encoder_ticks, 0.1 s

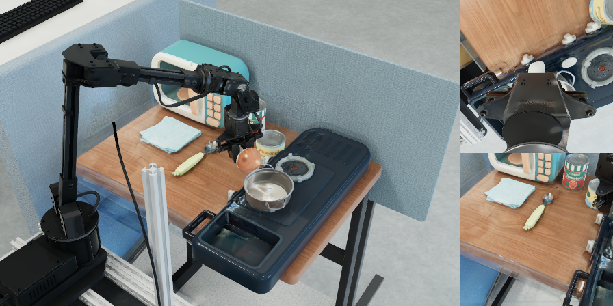R joints -25 11 9 3 68 -94, 314 -140 129, 3 -2 -100, 92 -39 3, 20. Camera -431 -683 841, 63 48 -61, 61 -79 1
1760,2169,2149,2080,2816,982,20

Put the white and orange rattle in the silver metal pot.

1697,2241,2059,2080,2848,980,0
